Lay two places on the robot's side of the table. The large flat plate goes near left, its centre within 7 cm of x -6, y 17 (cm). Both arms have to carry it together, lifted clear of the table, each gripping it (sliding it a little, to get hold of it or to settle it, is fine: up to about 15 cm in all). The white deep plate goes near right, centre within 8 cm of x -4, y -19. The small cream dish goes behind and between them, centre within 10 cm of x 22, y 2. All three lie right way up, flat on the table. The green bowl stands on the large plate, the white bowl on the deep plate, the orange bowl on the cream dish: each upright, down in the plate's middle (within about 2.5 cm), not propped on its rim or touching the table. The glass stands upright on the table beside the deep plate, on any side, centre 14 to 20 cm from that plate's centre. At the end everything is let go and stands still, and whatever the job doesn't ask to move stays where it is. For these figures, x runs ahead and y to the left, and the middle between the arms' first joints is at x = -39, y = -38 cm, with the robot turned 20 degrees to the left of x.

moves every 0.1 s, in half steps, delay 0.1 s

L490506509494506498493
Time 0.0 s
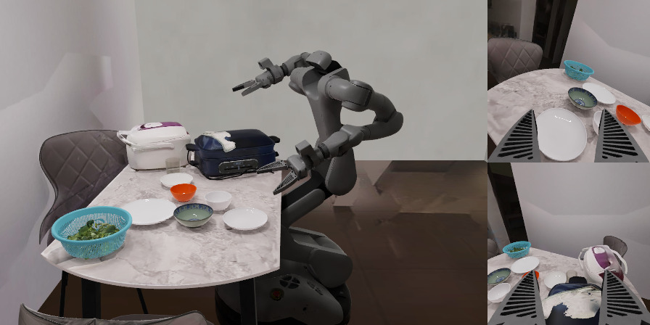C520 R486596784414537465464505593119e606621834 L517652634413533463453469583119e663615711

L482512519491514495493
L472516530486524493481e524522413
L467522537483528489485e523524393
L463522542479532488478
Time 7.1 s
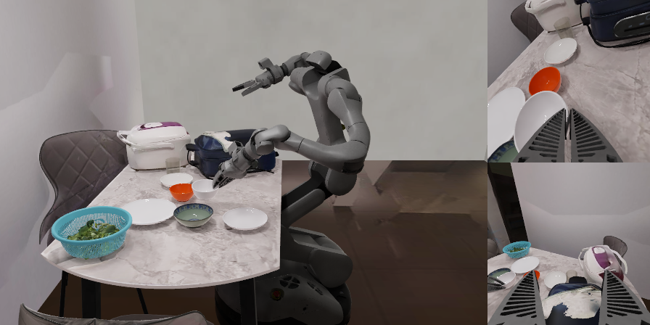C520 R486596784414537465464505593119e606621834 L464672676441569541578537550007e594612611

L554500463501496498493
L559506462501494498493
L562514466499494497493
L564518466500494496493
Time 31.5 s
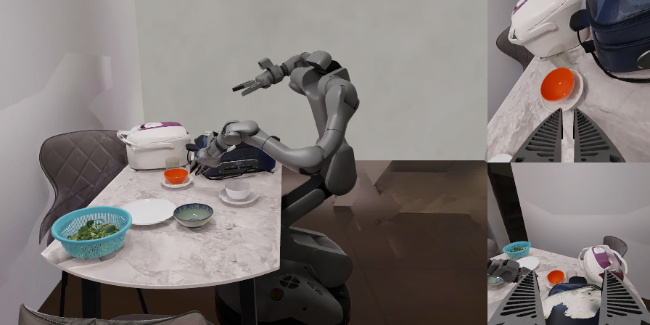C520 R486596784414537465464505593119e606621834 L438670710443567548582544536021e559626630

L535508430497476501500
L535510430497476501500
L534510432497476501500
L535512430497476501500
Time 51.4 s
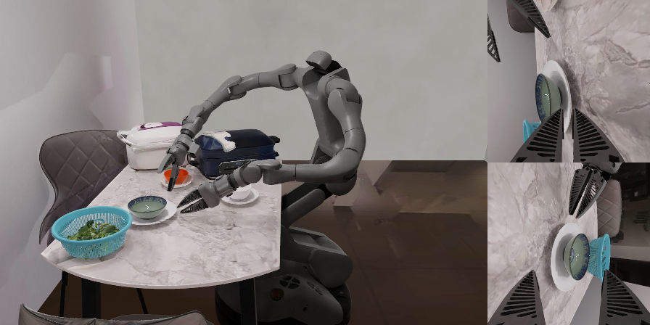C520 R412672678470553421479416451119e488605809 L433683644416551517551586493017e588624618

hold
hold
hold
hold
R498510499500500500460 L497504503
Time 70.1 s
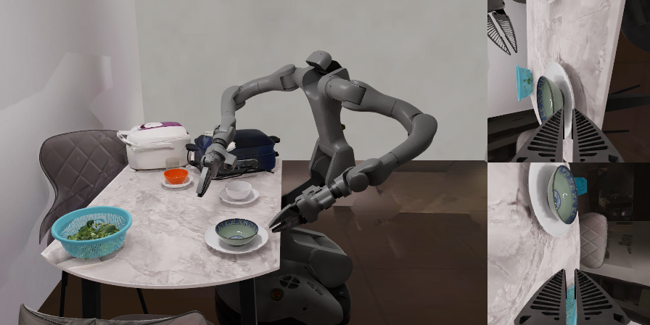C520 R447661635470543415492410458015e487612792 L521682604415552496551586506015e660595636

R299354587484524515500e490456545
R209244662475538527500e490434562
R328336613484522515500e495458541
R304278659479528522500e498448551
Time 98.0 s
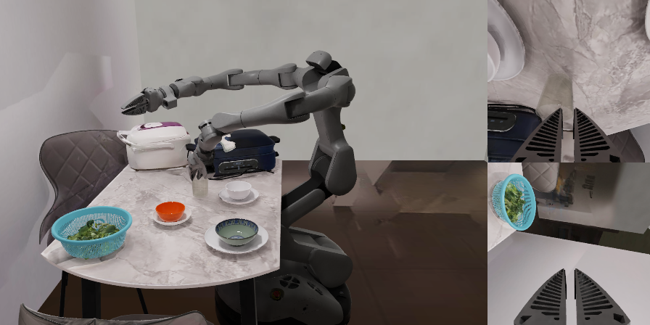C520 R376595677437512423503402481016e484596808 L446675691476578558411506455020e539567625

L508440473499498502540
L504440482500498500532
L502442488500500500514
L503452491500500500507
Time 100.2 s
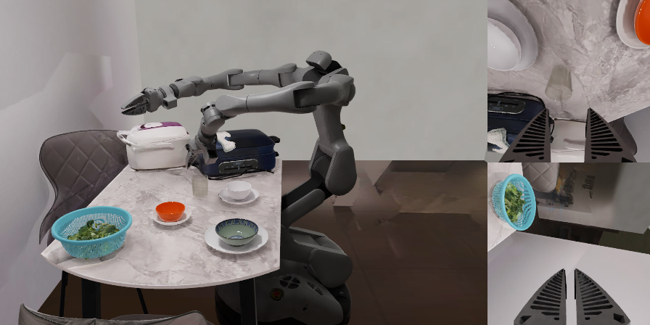C520 R376595677437512423503402481016e484596808 L448658686475578557411506454069e545559621

hold
hold
hold
hold
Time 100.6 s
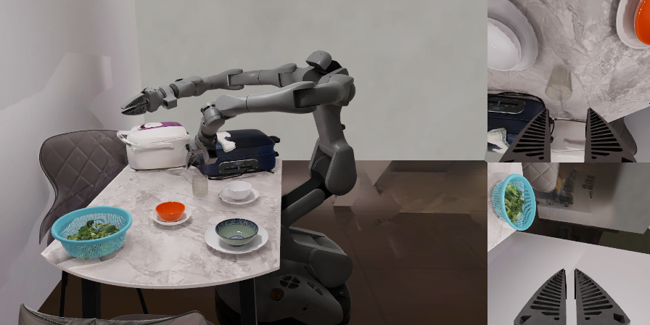C520 R376595677437512423503402481016e484596808 L448658686475578557411506454069e545559621

done
